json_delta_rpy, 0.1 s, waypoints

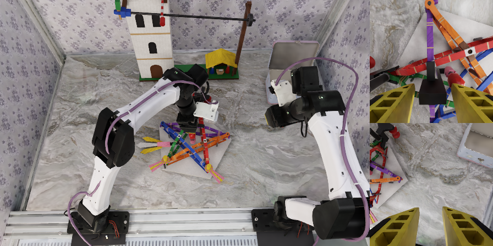R 275 -278 216, 40 12 -91, 29 -96 0, 30. L 321 -22 106, -5 -25 -97, -97 23 -1, 48. Camera -152 2 953, 49 1 -87, -1 -100 -2

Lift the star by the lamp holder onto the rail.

{"right": {"position": {"x": 0.0, "y": 0.0, "z": 0.3}, "rotation": {"roll": 0.0, "pitch": -0.2, "yaw": -0.1}}, "left": {"position": {"x": -0.3, "y": 0.4, "z": 1.0}, "rotation": {"roll": -0.2, "pitch": -0.2, "yaw": -0.3}, "grip": 0.06}}
